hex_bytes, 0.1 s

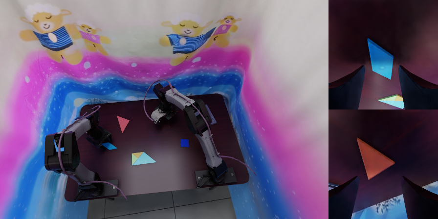R 23 965 592, 1 100 4, -74 -1 67, 65. L -360 977 372, 1 100 0, 55 0 84, 51. Camera 1000, -2 85 53, 100 2 0

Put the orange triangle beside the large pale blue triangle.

8037FC8068078007FF3E88008008008008008006A1
